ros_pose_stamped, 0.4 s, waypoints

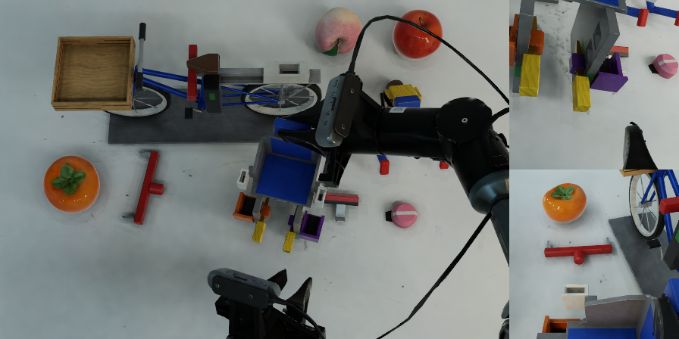R 424 -48 190, 22 84 -49, 97 -24 2, 14. L 237 -57 108, 72 -48 -50, -31 -87 38, 30. Camera 96 -8 934, 34 1 -94, 2 -100 0
right_pose: {position: {x: 0.4238, y: -0.0477, z: 0.1899}, orientation: {x: -0.676, y: -0.538, z: -0.404, w: 0.303}}
right_gripper: {position: 0.0139}
left_pose: {position: {x: 0.2371, y: -0.0567, z: 0.1082}, orientation: {x: 0.865, y: -0.058, z: 0.433, w: 0.246}}
left_gripper: {position: 0.0302}

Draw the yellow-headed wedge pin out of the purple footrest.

right_pose: {position: {x: 0.4192, y: -0.0401, z: 0.1744}, orientation: {x: -0.670, y: -0.532, z: -0.403, w: 0.326}}
right_gripper: {position: 0.0000}
left_pose: {position: {x: 0.2388, y: -0.0337, z: 0.0898}, orientation: {x: 0.865, y: -0.063, z: 0.471, w: 0.160}}
left_gripper: {position: 0.0297}
